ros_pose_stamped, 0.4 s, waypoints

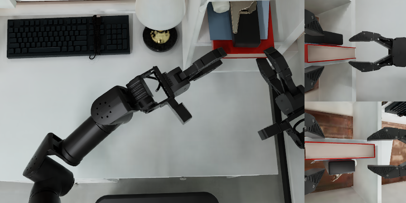R 520 -306 280, 90 44 3, -3 0 100, 64. L 517 -182 280, 50 -87 2, 2 -1 -100, 64. Camera 154 17 1198, 25 -1 -97, -2 -100 0
right_pose: {position: {x: 0.5197, y: -0.3060, z: 0.2799}, orientation: {x: 0.367, y: 0.594, z: 0.604, w: 0.384}}
right_gripper: {position: 0.0640}
left_pose: {position: {x: 0.5169, y: -0.1820, z: 0.2801}, orientation: {x: -0.177, y: 0.677, z: -0.689, w: 0.191}}
left_gripper: {position: 0.0641}

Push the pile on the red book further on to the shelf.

right_pose: {position: {x: 0.4937, y: -0.3064, z: 0.2511}, orientation: {x: 0.369, y: 0.597, z: 0.601, w: 0.382}}
right_gripper: {position: 0.0649}
left_pose: {position: {x: 0.4874, y: -0.1833, z: 0.2495}, orientation: {x: -0.178, y: 0.680, z: -0.686, w: 0.186}}
left_gripper: {position: 0.0649}
